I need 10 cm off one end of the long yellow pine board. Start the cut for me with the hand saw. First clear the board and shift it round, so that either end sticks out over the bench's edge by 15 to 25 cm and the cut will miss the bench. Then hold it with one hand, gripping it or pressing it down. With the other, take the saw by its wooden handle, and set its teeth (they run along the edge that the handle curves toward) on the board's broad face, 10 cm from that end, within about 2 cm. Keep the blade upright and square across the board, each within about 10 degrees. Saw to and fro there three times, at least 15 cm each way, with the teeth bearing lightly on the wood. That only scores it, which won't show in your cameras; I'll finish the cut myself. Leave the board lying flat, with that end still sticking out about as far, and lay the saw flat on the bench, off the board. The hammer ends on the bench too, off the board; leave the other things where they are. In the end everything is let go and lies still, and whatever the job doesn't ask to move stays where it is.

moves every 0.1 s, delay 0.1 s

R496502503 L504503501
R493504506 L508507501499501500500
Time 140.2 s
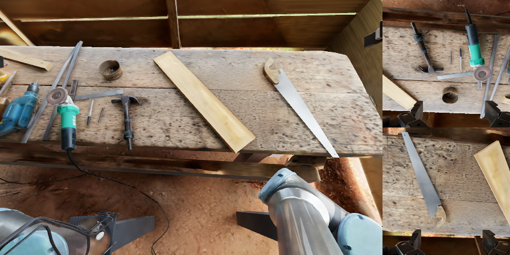C563 R599558329497588548400499496088 L393557318499587549400500498087

R482511516500498500500 L519516503497503501500
R472517524501497500500 L529525504495504502500
R458527536501495500490 L545538504492506503500
R445534546501493500490 L558550504489508505500
R435540555501492500485 L568559501488510507500
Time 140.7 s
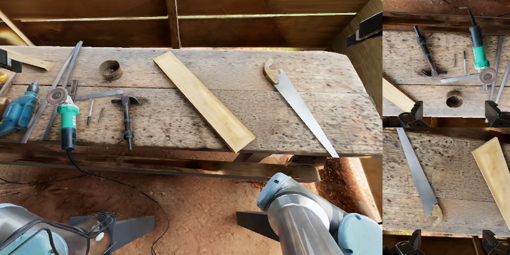C563 R591562336496587549400499493087 L401564319499589545400498501087

R428544560501492500485 L574563497488511509500
R424546563502491501488 L577566492489512511494
R421547564502491501489 L577566488490512512494
R420548565502491501488 L577566483491513514493
R419549565502491500488 L576565479492513516490
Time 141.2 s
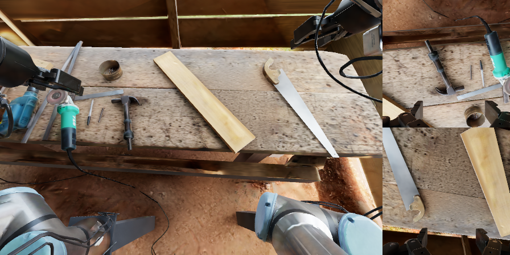C563 R572574352491587549401499485069 L421581318495594535401490513085

R419549565502491500488 L574564474495514518500
R419548565502491500489 L573563470497514519500
R419548566502491500488 L570561466500515521500
R420548566502491500489 L569560463502516522500
R420548566502491500489 L567557460505517523500
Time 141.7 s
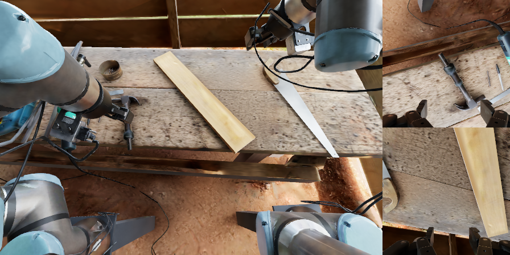C563 R546590374486586550403499475055 L446602310481593531408472529077

R420548566502491500489 L565555458508518524500
R420549566502491501488 L564551456511520524500
R420549566502491501489 L563548454514521524500
R420549566502491501488 L562543453518523524495
R420549566501491500488 L562539452521524523495
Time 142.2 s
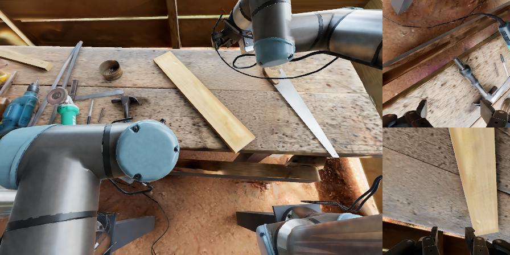C563 R522604393481585550406499466038 L466618297466583545426447541077

R420549565501491500489 L562535451523525521493
R420549565501491500489 L562532450525526520490
R420549565502491500488 L562529449526527518500
R420549566502491500489 L562528447527527517500
R420549566502491500488 L563527446527527516500
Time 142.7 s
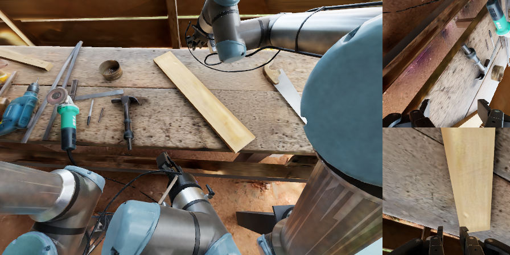C563 R498619413476584549410499457027 L484628283465560572452423541068

R421549566502491500488 L563527444527528515500
R421550565502491500488 L562530443527527514500
R421550565502491501489 L561532442526527513500
R422549563501491501489 L559537442525527513500
R423548562501491501489 L558542442525526513500
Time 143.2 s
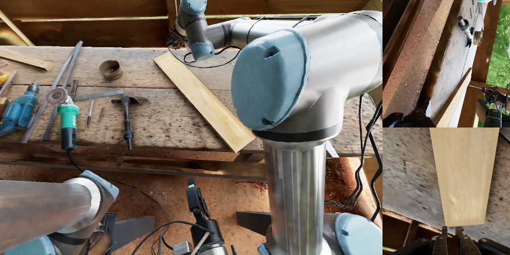C563 R476632431472583548414500450012 L501636269479535591473408530067

R431544555501492500491 L555549444524525513495
R438539549501493500491 L553555445524524513495
R452531537501495500495 L545555453521521512495
R464523527501496500500 L538554460518518511490
R477516517 L527544471513513509500
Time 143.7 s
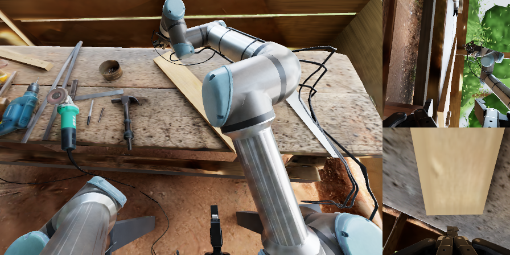C563 R455645448468582547418501443001 L519652252502508600493401508062

R486510509 L519535479510509507500
R492506505 L512523487506506505500
R495503502 L507514492504503503500
R497502501 L504508496502502501500
R498501500 L502504498
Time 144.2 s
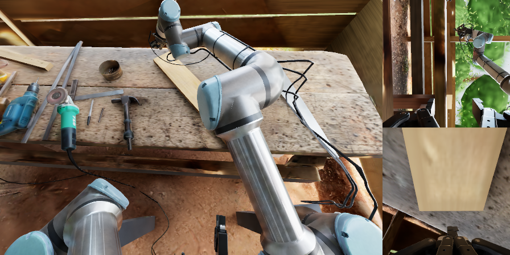C563 R452647450467582547419501442000 L524660247510501600500400501057

L501502499
hold
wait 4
R499504501
R498508502
R494520505
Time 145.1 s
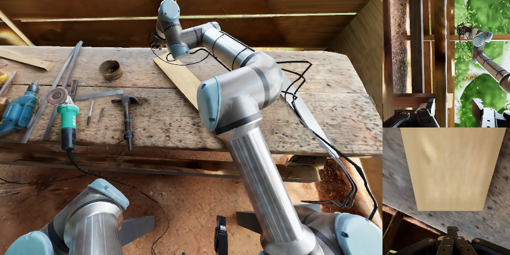C563 R452647450467582547419501442000 L524661247510500599500400500057

R491530508
R491534509
R491535509
R498528504
R505521499499501500500
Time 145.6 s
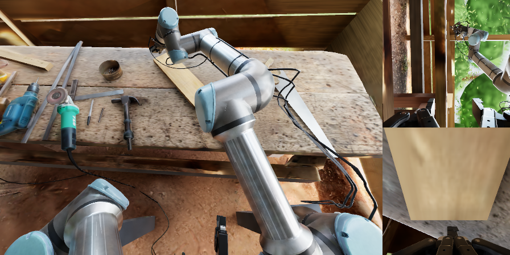C563 R449656452467582547419501441000 L524661247510500599500400500057

R522513499498505499500
R537508500497508498500
R551502503497511498500
R560498504497513498500
R564498502496514498500
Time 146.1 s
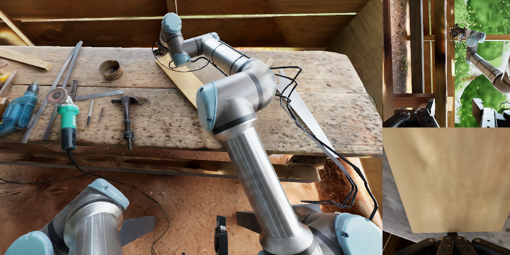C563 R458660452471584546415500447000 L524661247510500599500400500057

R566497501496514498500
R567497498495515498500
R567497497495515498500
R568497494495515498500
R567497493495515498500
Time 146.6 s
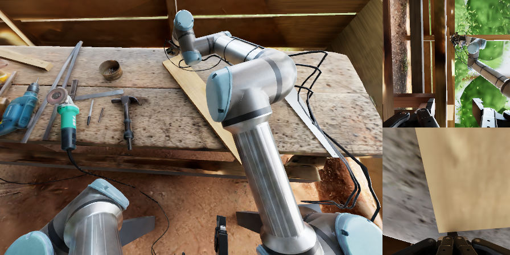C563 R475660452479586546409500458000 L524661247510500599500400500057

R567497491495515498500
R567498489495514498500
R566498487495514498500
R566497485496514498500
R565497483496515498500
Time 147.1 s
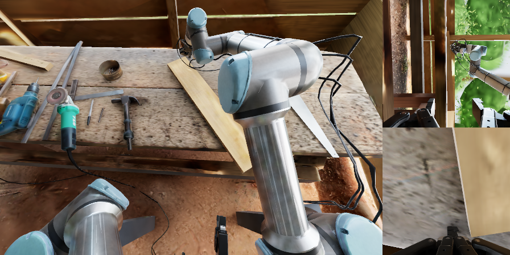C563 R497661449489590543404500474000 L524661247510500599500400500057

R564497481496515499500
R564497479495515499500
R563497478495515499500
R562497476495515500500
R561497474495514500500
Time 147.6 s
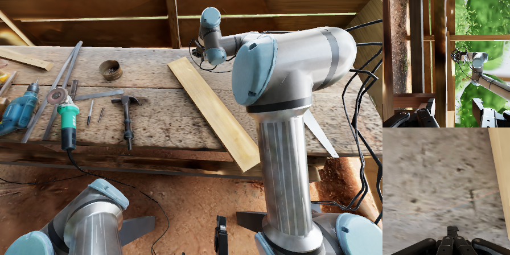C563 R516661443496592539401501488000 L524661247510500599500400500057

R559497472495514500500
R558497472495514500500
R548497476496512500500
R539497481497510500500
R526497487498506500500
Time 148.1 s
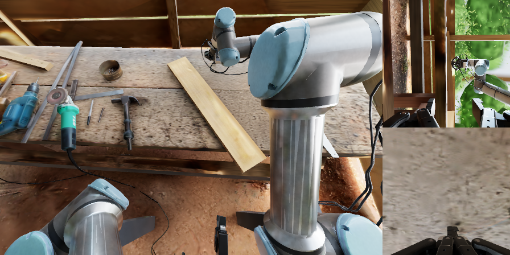C563 R531661436501594535400500501000 L524661247510500599500400500057

R516497492499504500500
R509497496
R505498499
R504498500
R503498501
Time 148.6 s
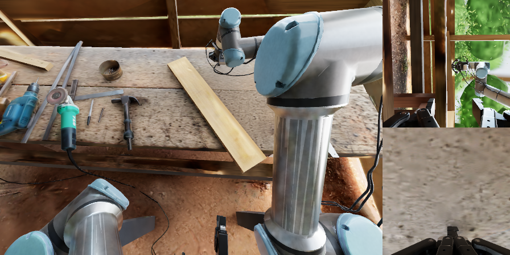C563 R535661433502594533400500505000 L524661247510500599500400500057

R502497501
R501498501
hold
hold
hold
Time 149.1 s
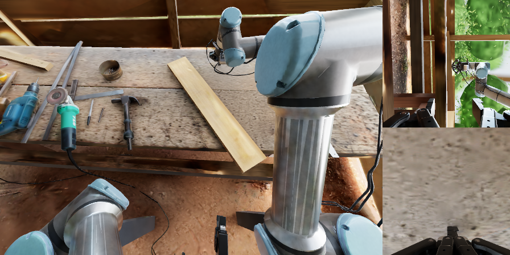C563 R536660433502594534400501506000 L524661247510500599500400500057

hold
R498497500
R497495500
R489483501
R481472501
R466464501500494500500
R454460501500489500500
R436468500500476500514
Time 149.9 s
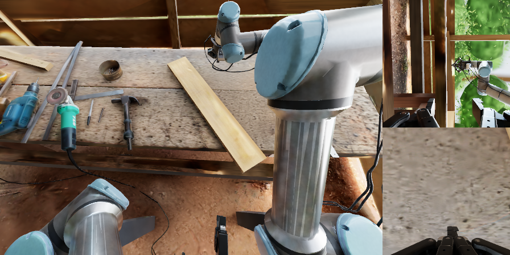C563 R532654434502594534400501505000 L524661247510500599500400500057

R422477499500464500509
R410487498500453500517
R403496497500445500517
R398503495500441500512
R396505494500439500515
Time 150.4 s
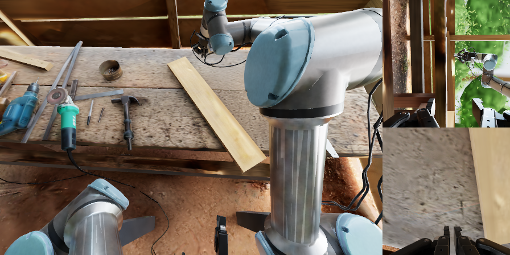C563 R506647433487594532408501461017 L524661247510500599500400500057

R395506494500438500516
R395507494500438500515
R403507494500442500513
R412507494500447500513
R431506494500458500508
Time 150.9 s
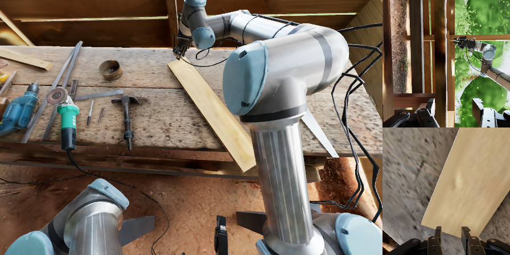C563 R476648432471594518448501414033 L524661247510500599500400500057

R447505494499468500507
R465505495499480500500
R479504496499488500500
R488504497499494500500
R494504498500497500500
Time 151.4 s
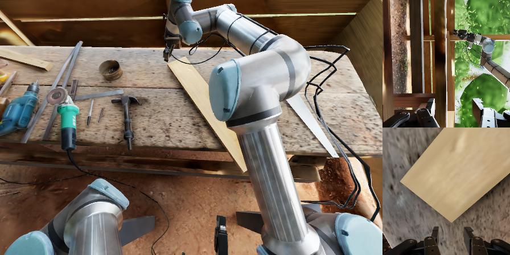C563 R463648431468594510472501404040 L524661247510500599500400500057

R496504498
R497504498
R498503499
R499503499
R500503499
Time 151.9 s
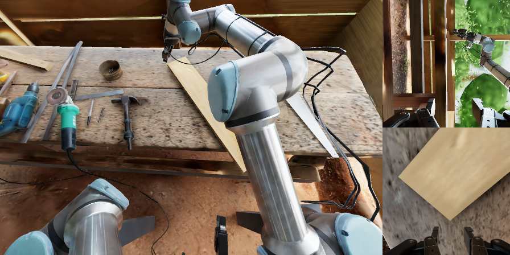C563 R462649430467594510473501404040 L524661247510500599500400500057

hold
hold
hold
hold
hold
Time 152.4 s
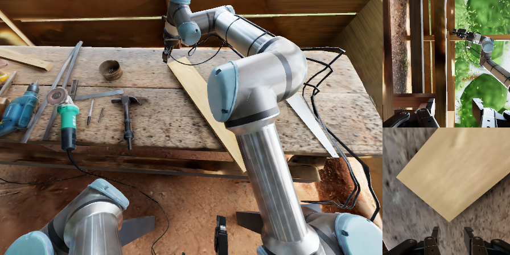C563 R462650430467594510473501404040 L524661247510500599500400500057

R500498501
R500498501
R500498501
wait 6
R500504500
R500508500
R498519501
R497530502500499500500
R496534502
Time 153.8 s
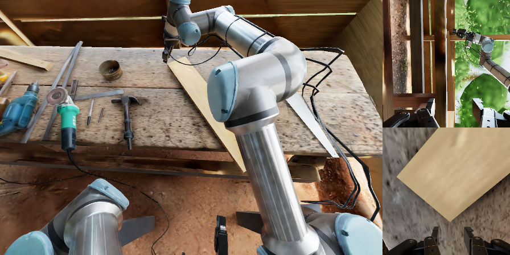C563 R462651431467594510473501404040 L524661247510500599500400500057

R496534502
R502526500
R508518499
R521511504499504500500
R533507510499507499500
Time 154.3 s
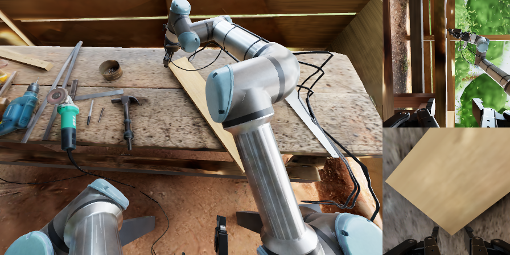C563 R462659431467594510474501403040 L524661247510500599500400500057

R544501515499511499500
R551499517499513498500
R556499516499515498500
R559498514500515498500
R561498511500516498500
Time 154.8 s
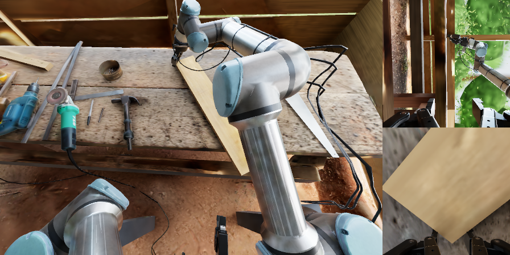C563 R475661435470595512464500407040 L524661247510500599500400500057

R563498508500516498500
R563498504499516498500
R563498501499515498500
R563498497499515498500
R563498494499515498500
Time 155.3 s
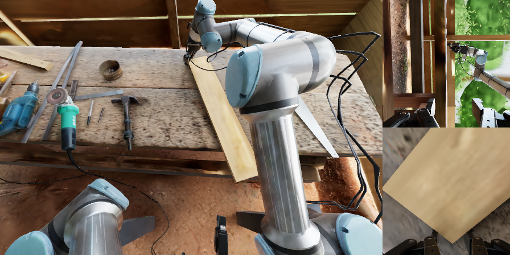C563 R495661437475595516448500415040 L524661247510500599500400500057

R563499491499515498500
R562499488499515498500
R561499485499515498500
R561499483499515498500
R559498481499515498500
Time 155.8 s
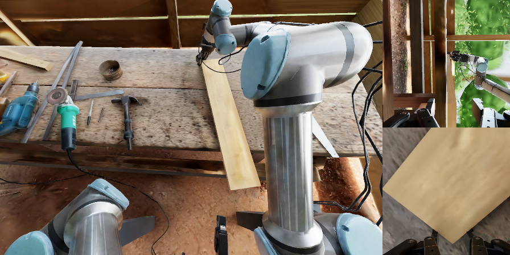C563 R514661434479596518435500424040 L524661247510500599500400500057

R557498479499514499500
R547498482499512499500
R536499485499509499500
R524499490499506499500
R514499494500504500500
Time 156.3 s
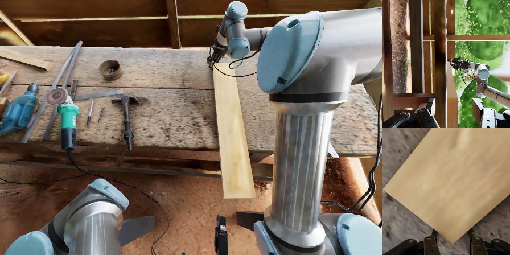C563 R527661430483597519427500432040 L524661247510500599500400500057

R508498497
R504499498
R502498499
hold
hold
